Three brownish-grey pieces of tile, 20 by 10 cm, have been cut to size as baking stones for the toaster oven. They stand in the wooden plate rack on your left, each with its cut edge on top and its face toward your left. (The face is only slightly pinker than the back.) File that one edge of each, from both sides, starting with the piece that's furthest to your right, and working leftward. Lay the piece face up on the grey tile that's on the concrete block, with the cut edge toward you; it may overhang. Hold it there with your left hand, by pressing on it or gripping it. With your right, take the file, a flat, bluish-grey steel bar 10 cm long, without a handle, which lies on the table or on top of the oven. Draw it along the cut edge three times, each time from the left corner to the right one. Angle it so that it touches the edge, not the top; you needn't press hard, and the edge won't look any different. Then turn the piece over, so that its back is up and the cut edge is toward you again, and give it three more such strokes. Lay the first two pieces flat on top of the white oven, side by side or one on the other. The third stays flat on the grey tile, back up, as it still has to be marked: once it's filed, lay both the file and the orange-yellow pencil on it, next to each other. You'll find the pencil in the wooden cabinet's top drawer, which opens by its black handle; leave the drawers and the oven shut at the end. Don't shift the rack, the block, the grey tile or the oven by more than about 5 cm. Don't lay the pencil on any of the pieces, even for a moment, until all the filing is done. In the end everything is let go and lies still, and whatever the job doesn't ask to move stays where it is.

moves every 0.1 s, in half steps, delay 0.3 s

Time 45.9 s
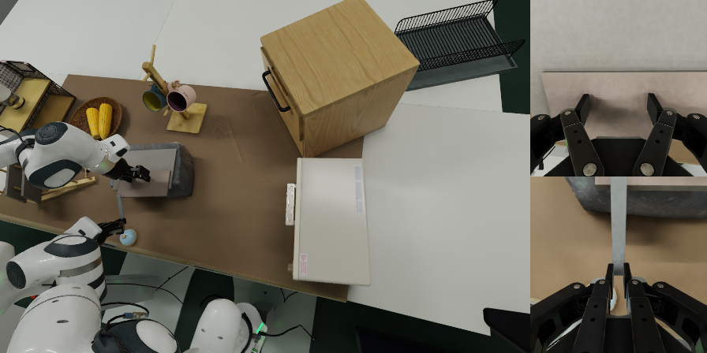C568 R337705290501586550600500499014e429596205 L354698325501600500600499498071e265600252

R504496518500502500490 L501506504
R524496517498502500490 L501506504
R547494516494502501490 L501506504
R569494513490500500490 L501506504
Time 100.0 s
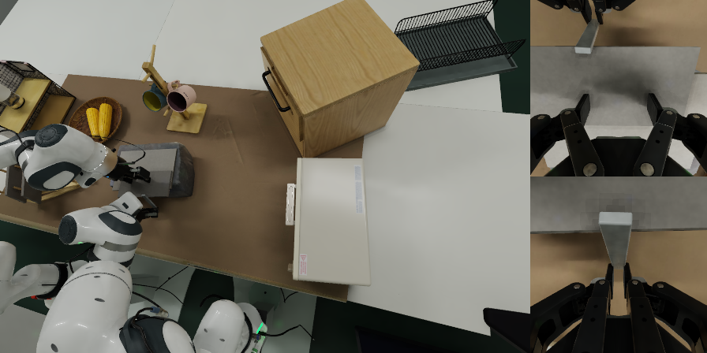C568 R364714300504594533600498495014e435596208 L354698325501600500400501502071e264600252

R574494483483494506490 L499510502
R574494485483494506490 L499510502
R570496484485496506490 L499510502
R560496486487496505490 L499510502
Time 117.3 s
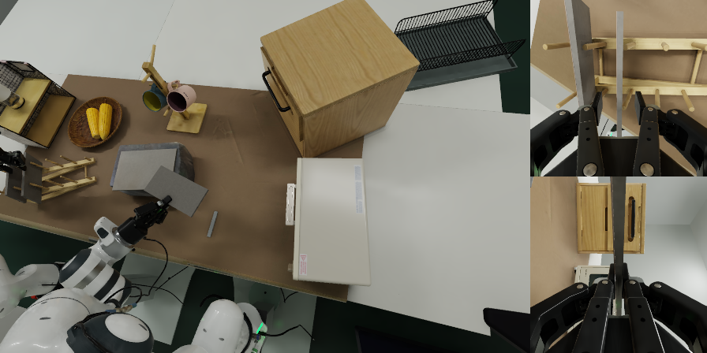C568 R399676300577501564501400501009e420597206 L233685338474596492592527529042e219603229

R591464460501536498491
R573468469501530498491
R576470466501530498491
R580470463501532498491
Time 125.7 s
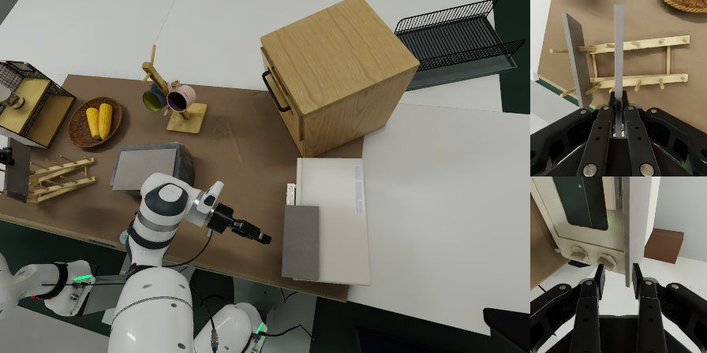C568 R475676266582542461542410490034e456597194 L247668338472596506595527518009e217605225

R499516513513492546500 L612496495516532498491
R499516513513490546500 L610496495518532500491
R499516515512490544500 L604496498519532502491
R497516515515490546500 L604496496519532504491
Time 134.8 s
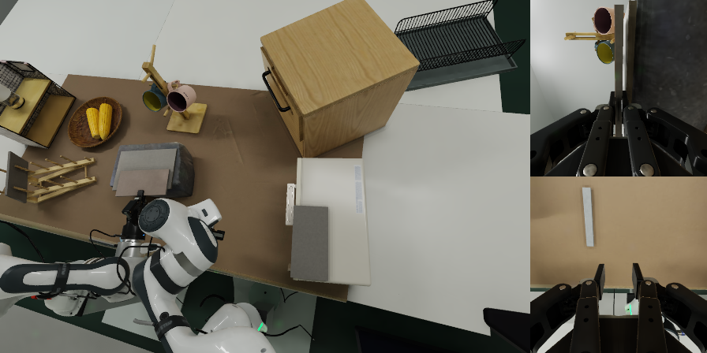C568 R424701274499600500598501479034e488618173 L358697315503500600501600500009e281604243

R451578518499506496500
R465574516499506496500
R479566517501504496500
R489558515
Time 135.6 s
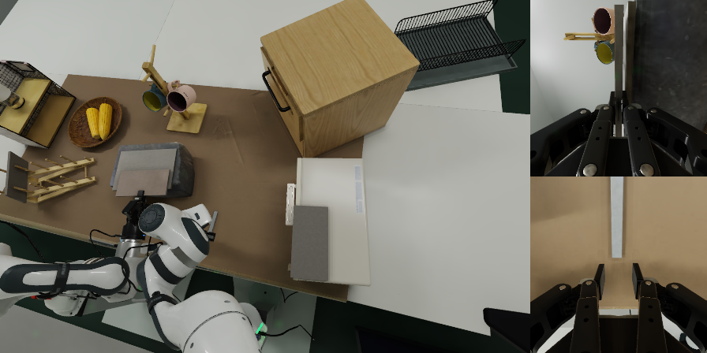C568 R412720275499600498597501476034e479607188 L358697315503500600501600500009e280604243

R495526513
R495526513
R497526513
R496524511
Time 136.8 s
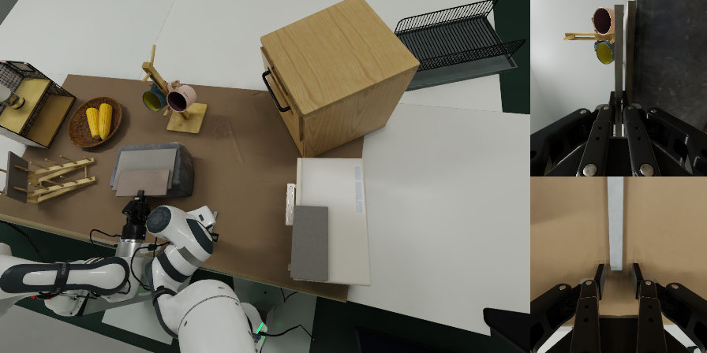C568 R412728276499600499597500476034e475604193 L358697315503500600501600500009e280604243

R501500506
R501498506
R501498504
R501498504
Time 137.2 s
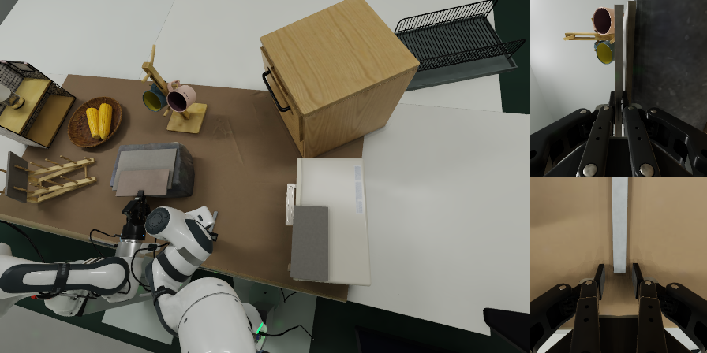C568 R411728276500600500597500476034e475604194 L358697315503500600501600500009e280604243

hold
hold
hold
hold
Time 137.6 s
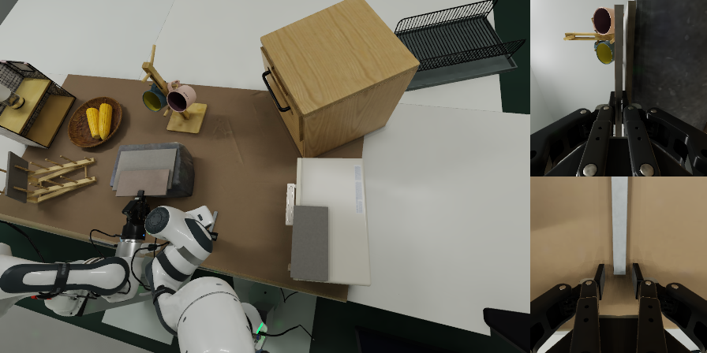C568 R411728277500600500597500475034e474604195 L358697315503500600501600500009e280604243

hold
R500500498498500500466 L500500500500500500540
R500500498498500500466 L500500500500500500540
R501498498498500500466 L500500500500500500540
R501498498500500500482 L500500500500500500540
R501498498500500500487 L498502499499500502538
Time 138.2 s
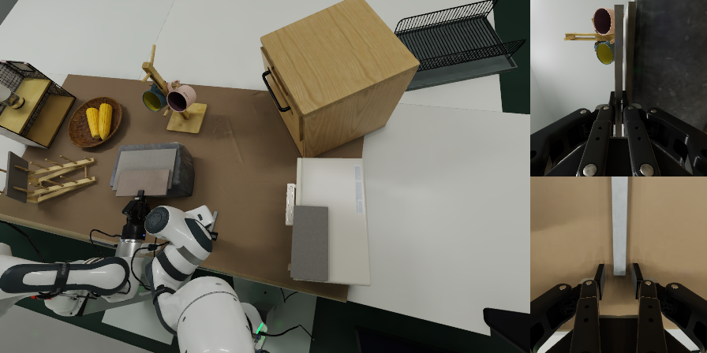C568 R411728277500600500597500475026e474604195 L358697315503500600501600500014e280604243

R501498498500500500487 L498506499499500502526
R501484498500500500487 L497504470496500499513
R501470498 L498502439493500496500
R501464498 L497500425490498494500
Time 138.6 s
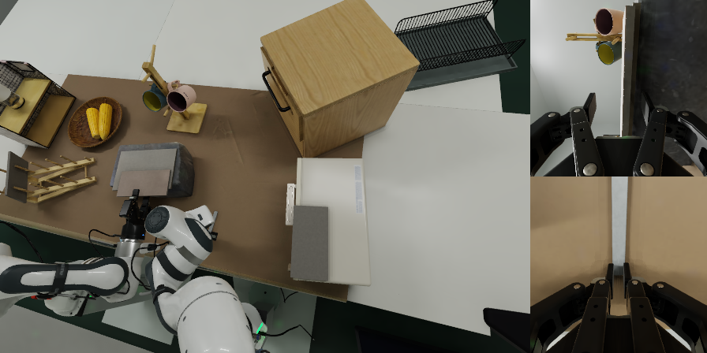C568 R411728277500600500597500475014e474604195 L358696315504500600501600500063e280604243

R499450496 L497490435479498482500
R499442494 L494482456471496474500
R500434492 L489474480463492465500
R502432491e545530465 L486470493458490462500
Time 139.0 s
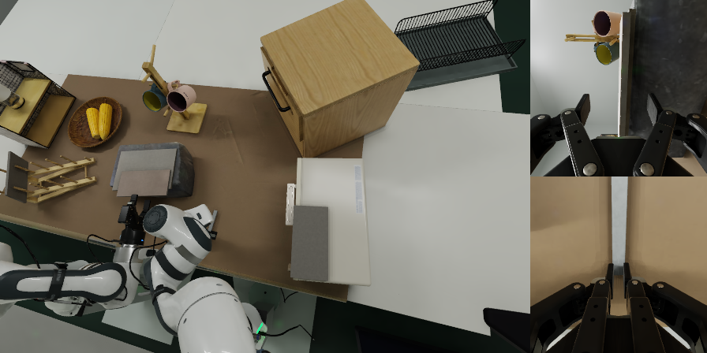C568 R411726278501600501597499476014e475604194 L359696309505503600503600497070e278603242

R504430491e543530465 L485468499458488462500
R504430491 L486472503458486462500
R502430489 L486476503458484462500
R502430489 L488482503457482465500
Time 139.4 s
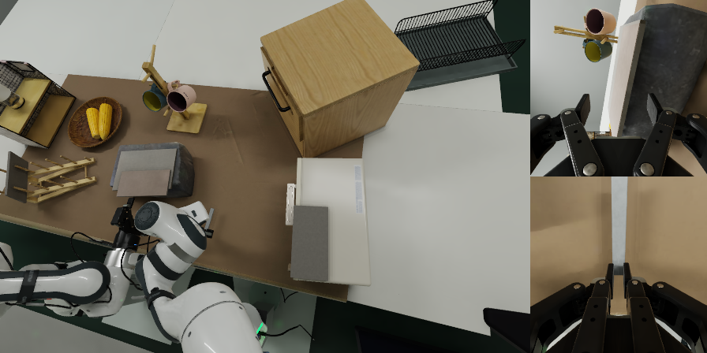C568 R411718278501600500597499476014e479607191 L360693306504518598518597481070e269600239

R502432491 L491486504457480465500
R502432491 L493488506457480467500
R505434497 L497490507457478467500
R506434501 L502490510458476469500
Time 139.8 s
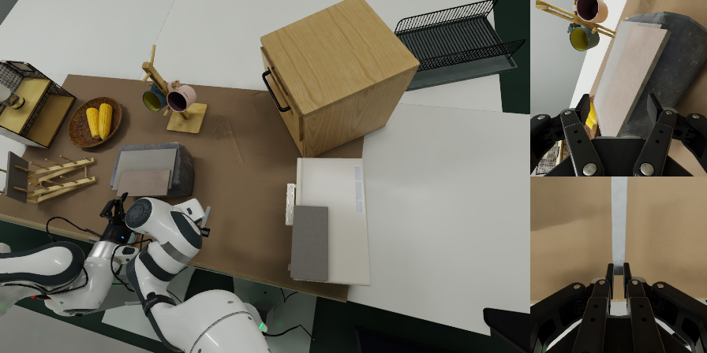C568 R411709278500600501597500476014e483610188 L358688307503537593537586465070e257598237

R508438508498498500490 L505492511456476471500
R508440517498494500490 L506494515457476473500
R508448527498490500490 L506496517457474473500
R508454533498488500490 L506498519457474475500
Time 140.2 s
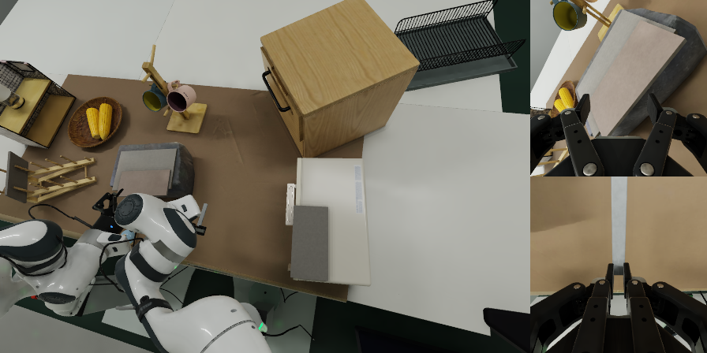C568 R411701279500600501597500475014e485611187 L356687309502554584556569454070e250597236

R507464539496488499490 L508500519457474475500
R508474545496486499490 L509502521458474477500
R510480551495486497490 L509502521458472477500
R511482555495486497490 L509504522456472479500
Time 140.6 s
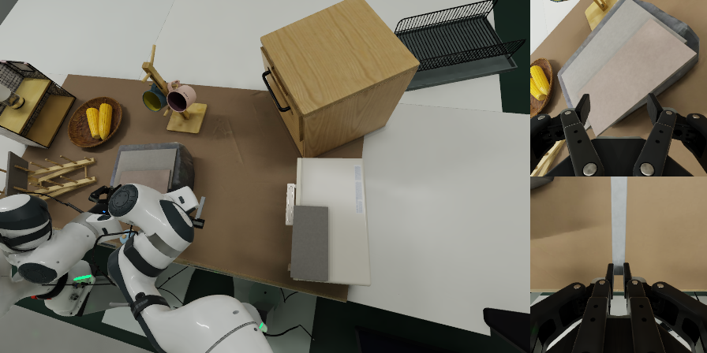C568 R412694283499600502598501478014e485611188 L355686312501570571571549450070e246597237

R511482557495486497490 L509506522457470481500
R511482557495486497490 L512506524457470483500
R507482558497486497490 L514510525458468485500
R503484557498484499490 L517512527458468489500
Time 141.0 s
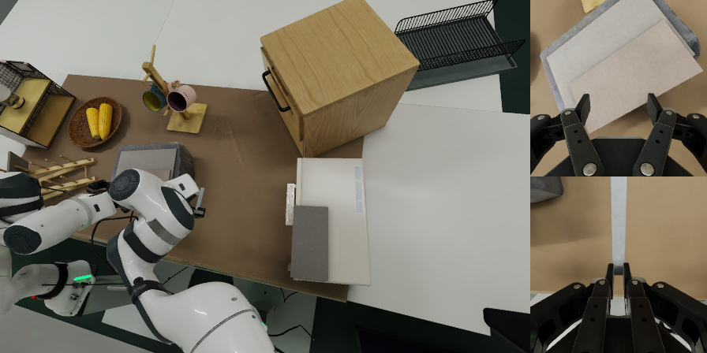C568 R413691290499600502599501483014e483609192 L354686315502583555584529453070e245597239

R489486552501484498490 L517516527457466492500
R478488546506484499490 L517516527456464496500
R464496529510486500490 L514516525457464500500
R454502513512488499490 L514514525457464500500
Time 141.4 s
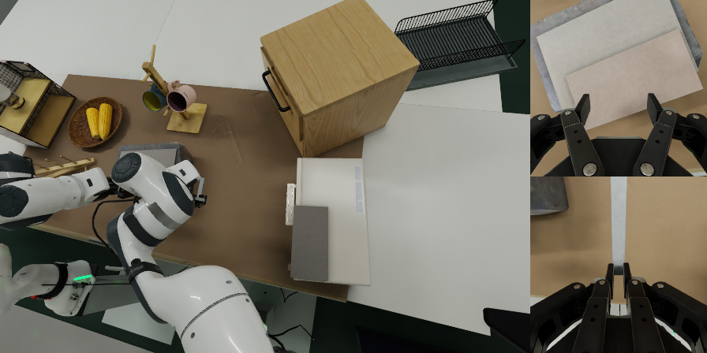C568 R414689298500600502599500489013e480607197 L353685319504592538593511464070e246597241

R452506497514492499490e484490491 L516516525455464502500
R451510485516494498490 L516518523456464504500
R453514476516496498490 L519536518462474505500
R459516473516500498490 L521552512471482507500
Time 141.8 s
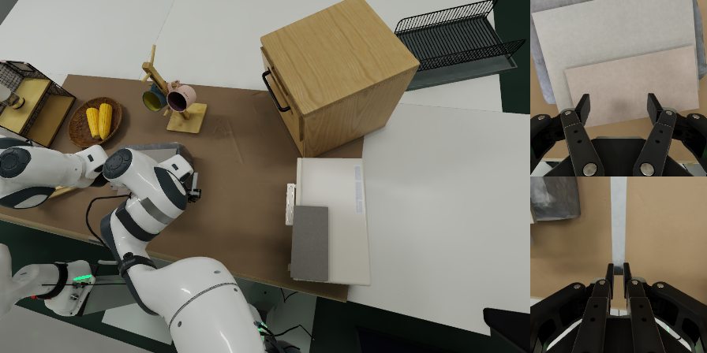C568 R409689302500600505600500495013e477605200 L352686323504598520598500482070e251597245

R463518472518500500490 L523558503479490507500
R466516469518502500490 L521556495485496508500
R466514467519500502490 L521544493489500505500
R465512465517500502490 L521534495490500502500
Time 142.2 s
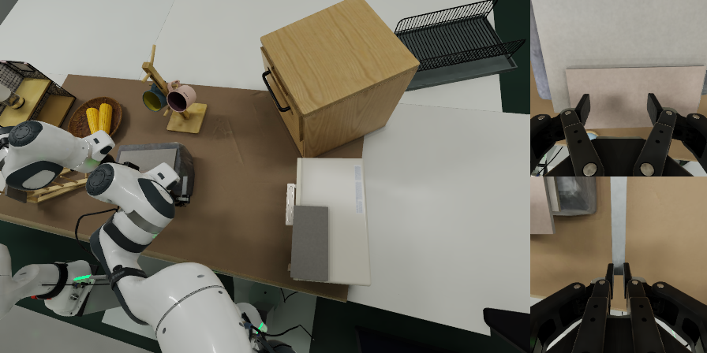C568 R401690299501599510600499498014e475604200 L351690327503600506600497497070e258598249

R468510468517500502490 L522526497492500502500
R473508471515502503490 L522524499494502499500
R478508476515502503490 L522522499
R488504484513502503490 L520520497
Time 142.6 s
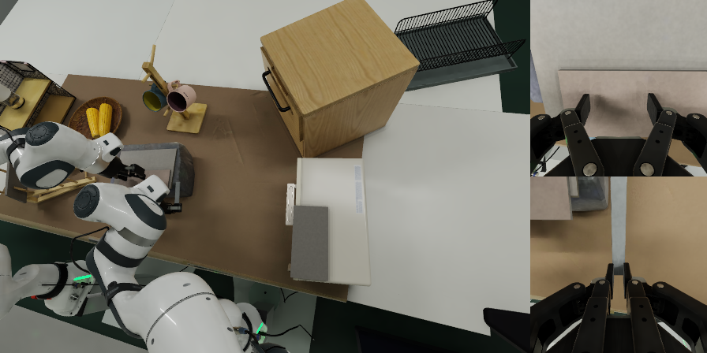C568 R394692294502599517600498498014e475604198 L351696327500600503600500498070e261599251

R493504487511500504490 L520520497
R495502489511500504490 L519520495
R495502489509500504490 L518522496
R493502487511500504490 L518522496
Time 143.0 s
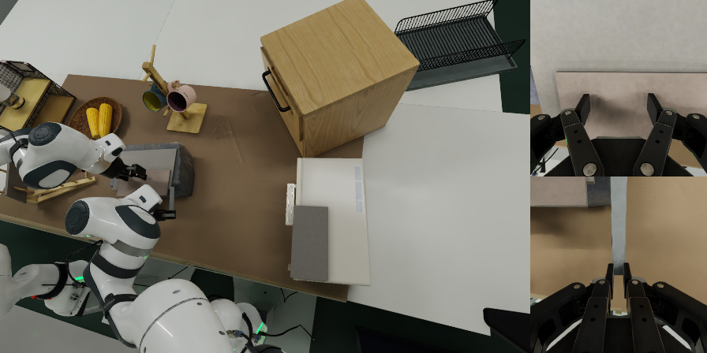C568 R390694291502598521600498498014e474604197 L351697327500600503600500498070e262599251

R491502488511500502490 L518524496
R493502487511500502490 L517524494
R498500492509502502490 L517522494
R501500496507502503490 L517520494
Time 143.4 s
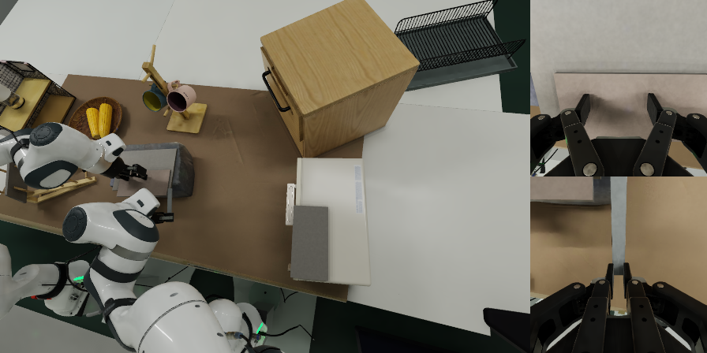C568 R388694290502597523600499498014e474604197 L351697327500600503600500498070e262599251

R506500499507500503490 L517518494
R506500499507500503490 L517518494
R506500499507500503490 L517518494
R506500499507500503490 L513516495
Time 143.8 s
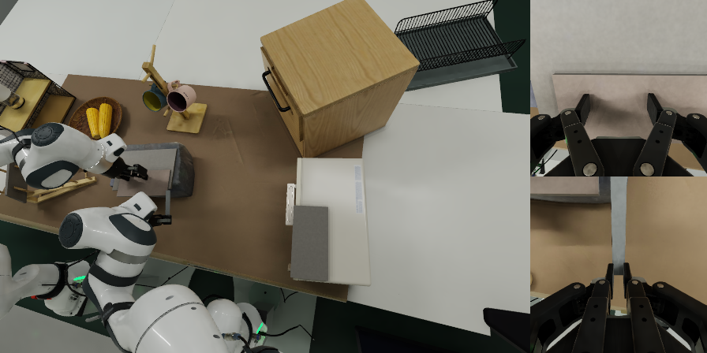C568 R386694288502597524600498497014e474603197 L352698327500600503600500498070e263599251

R506498499 L514514497
R505498497 L512516497
L512516497
L512516497
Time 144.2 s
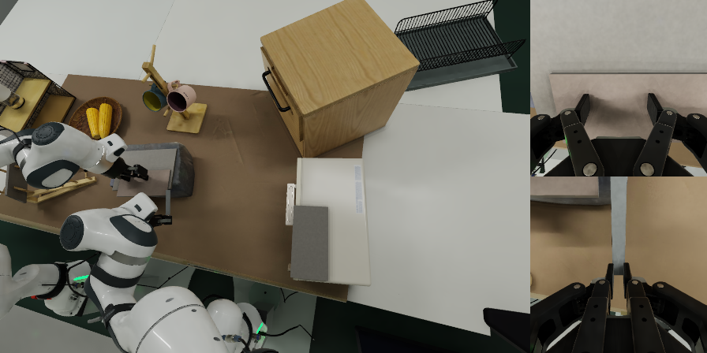C568 R387695289502597526600499497014e474604196 L352698327501600501600499498071e263599252

L512516497
L512516497
L512516497
L512516497
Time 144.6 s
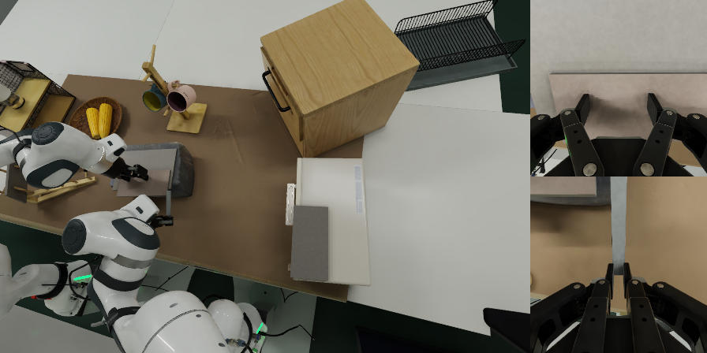C568 R387694288501596527600500498014e476604194 L352698327501600501600499497071e263599252

L512516497
L512516497
L512516497
L512516497
R468504505 L512516497
R438508508 L512516497
R418510509 L512516497
R401508509 L512516497
R394506510 L512516497
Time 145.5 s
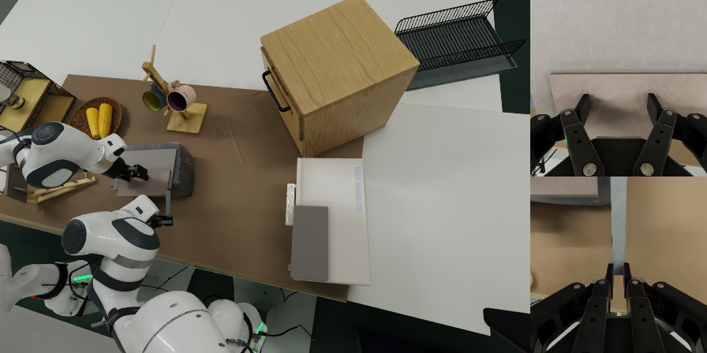C568 R386694288500596528600501498014e475604195 L352698327501600501600499497071e263599252

R390502511500504498490 L512516497
R414500512 L512516497
R414502512503504497490 L512516497
R410506511508502498490 L512516497
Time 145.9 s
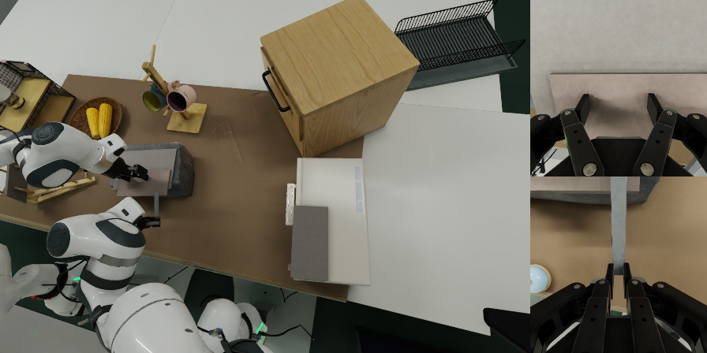C568 R374696288499596528600501498014e466600200 L352698327501600501600499497071e263599252

R399506509510502498490 L512516497
R418506509508502498490 L512516497
R416512511512502497490 L512516497
R413516516518502498490 L512516497
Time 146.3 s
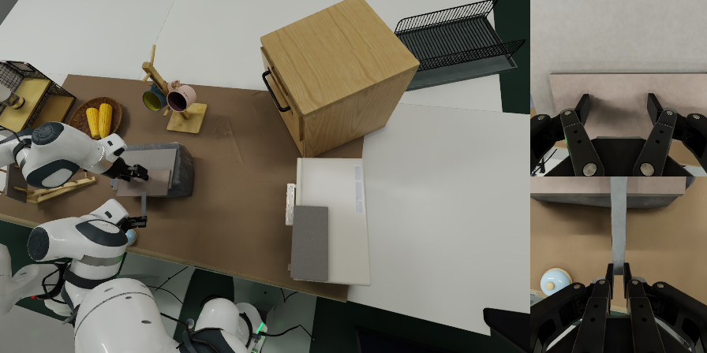C568 R362697289500595532600501498014e455597203 L352698327501600501600499497071e263599252

R406518518522502497490 L512516497
R420516517520502497490 L512516497
R417522521522502497490 L512516497
R414524528524502498490 L512516497
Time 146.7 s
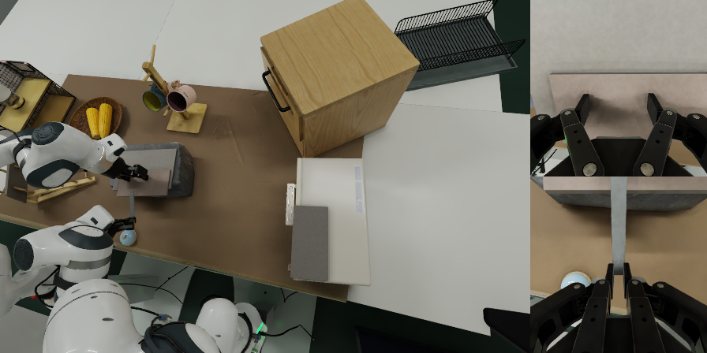C568 R350699289500592538600501498014e444596205 L352698327501600501600499497071e263599252

R418524529524502498490 L512516497
R433520528516502498490 L512516497
R447516527510502498490 L512516497
R467508526506502499490 L512516497
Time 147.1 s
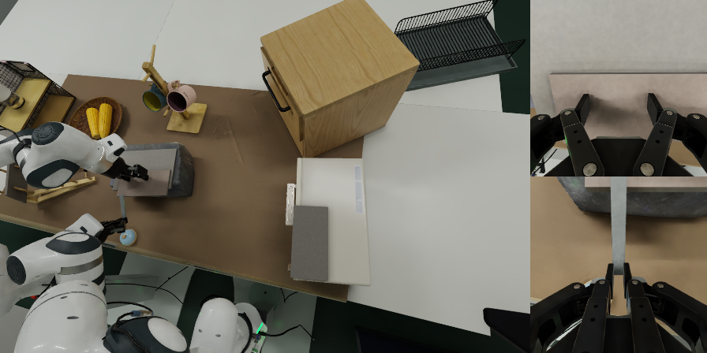C568 R339703290500588548600501498014e432596206 L352698327501600501600499497071e263599252

R479500523 L512516497
R505498519500500500490 L512516497
R524498517498500500490 L512516497
R547498516494500499490 L512516497
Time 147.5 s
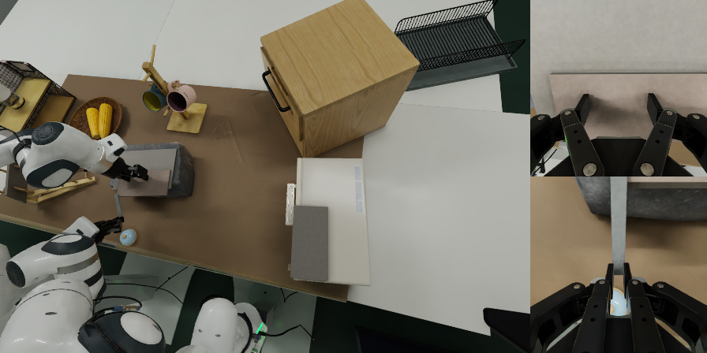C568 R333707292502585552600500497014e424597208 L352698327501600501600499497071e263599252

R568496511490500500490 L512516497
R585494505486498501490 L512516497
R594492499484498502490 L512516497
R597490492482498502490 L512516497
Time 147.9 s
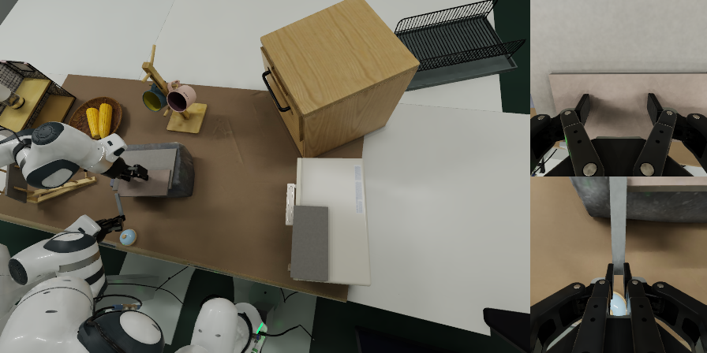C568 R334708294502586552600500496014e424597208 L352698327501600501600499497071e263599252

R595490486480498503490 L512516497
R592492483480498503490 L512516497
R590492481480496503490 L512516497
R590492481480496503490 L512516497
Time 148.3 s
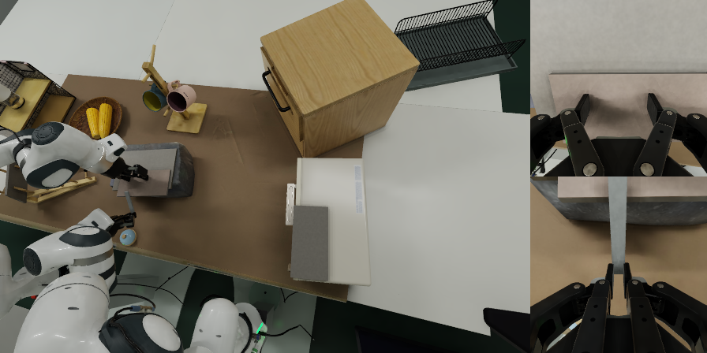C568 R346708295503588548600499496014e431596208 L352698327501600501600499497071e263599252

R590492481480496501490 L512516497
R592492481480498501490 L512516497
R592492479480498501490 L512516497
R592492479480498501490 L512516497
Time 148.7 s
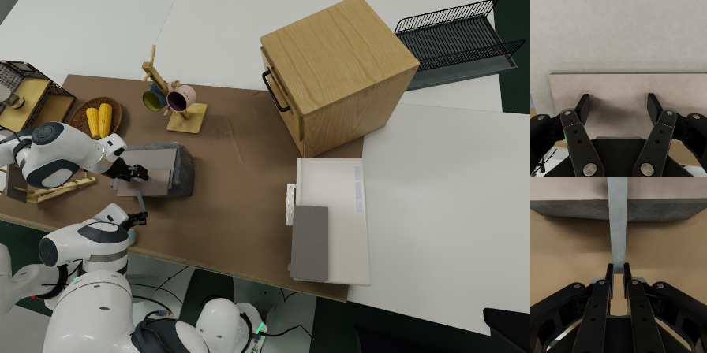C568 R357707295502591542600500496014e441595206 L352698327501600501600499497071e263599252

R592492479480498501490 L512516497
R591494477480498501490 L512516497
R589494477480496501490 L512516497
R585496476480496503490 L512516497
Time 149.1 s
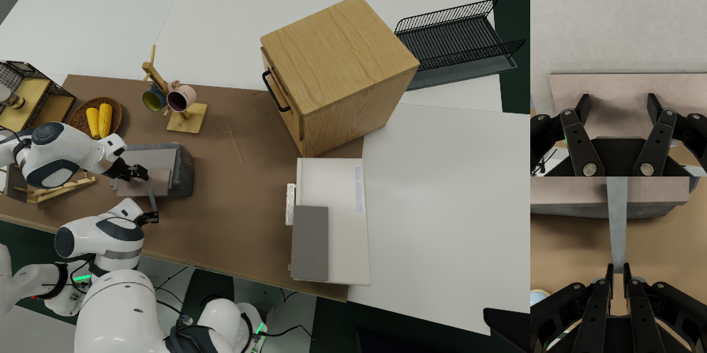C568 R369707295502593536600500496014e451596204 L352698327501600501600499497071e263599252

R575496477482496502490e565518471 L512516497
R564496477484496502490e555518471 L512516497
R544498477488496501490 L512516497
R530478468490496500490 L512516497
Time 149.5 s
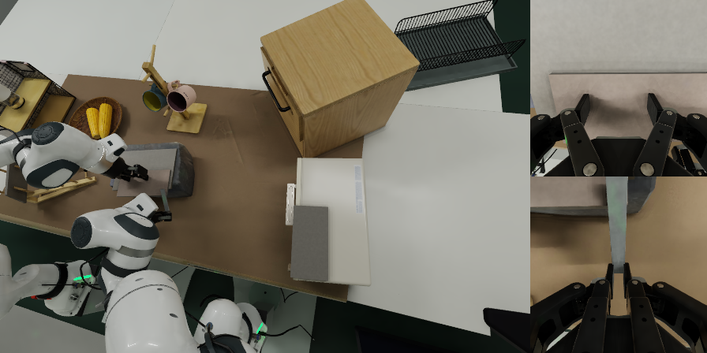C568 R381706295502595530600499495014e460598202 L352698327501600501600499497071e263599252

R523458456490496500490 L512516497
R517460459492496500490 L512516497
R513468468492496502490 L512516497
R513482476494496501490 L512516497
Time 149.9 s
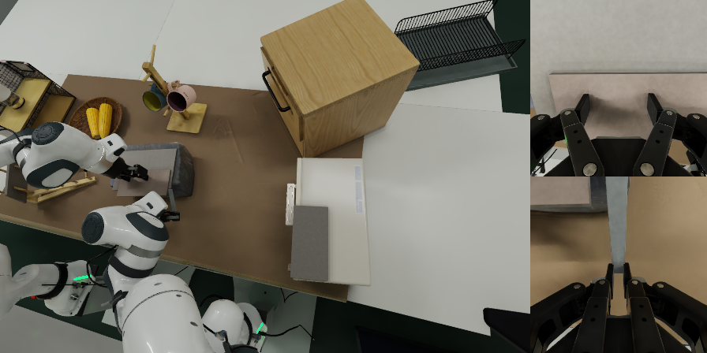C568 R387705293502596527600499495014e465600199 L352698327501600501600499497071e263599252

R512492481492496500490 L512516497
R510498481494496499490 L512516497
R510498483494496499490 L512516497
R507498486 L512516497
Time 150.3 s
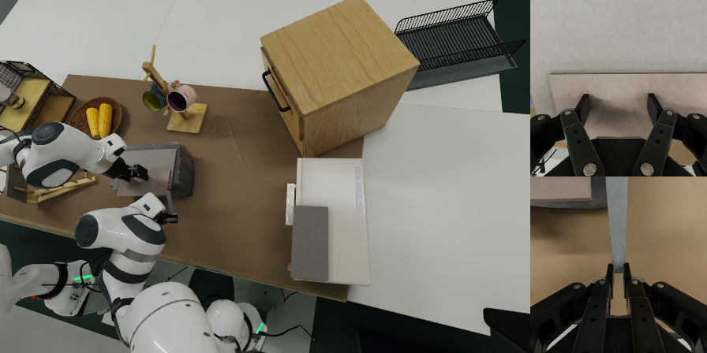C568 R387701291501596527600500496014e470602196 L352698327501600501600499497071e263599252

R506496490 L512516497
R503496495 L512516497
L512516497
L512516497
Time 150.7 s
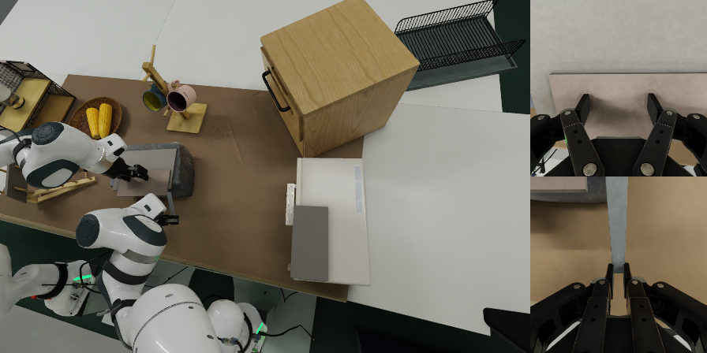C568 R388701289501597524600500497014e471602195 L352698327501600501600499497071e263599252

L512516497
L512516497
L512516497
R470506503 L512516497
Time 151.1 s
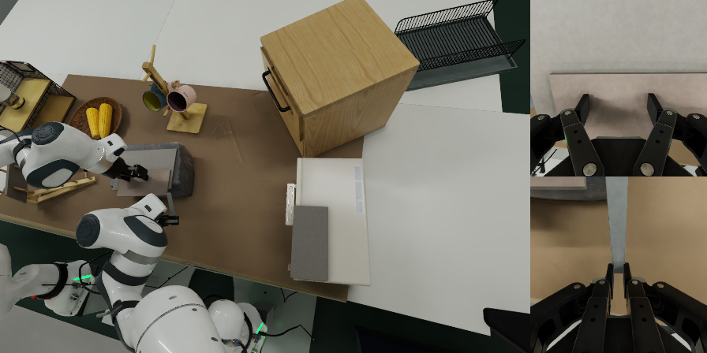C568 R389701289500597524600500498014e472602195 L352698327501600501600499497071e263599252

R440508506498502499490 L512516497
R412512508 L512516497
R417510515 L512516497
R407508524 L512516497
R400506527506504499490 L512516497
R389504528506504501490 L512516497
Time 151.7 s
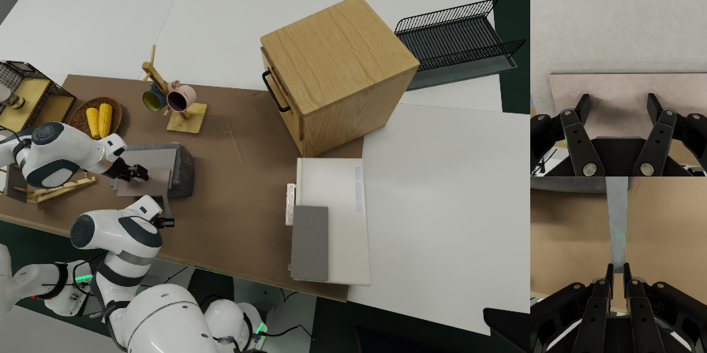C568 R383701287500598522600501499014e469601197 L352698327501600501600499497071e263599252

R407504526506504501490 L512516497
R405508526510506500490 L512516497
R402510527516506498490 L512516497
R391512527518506500490 L512516497
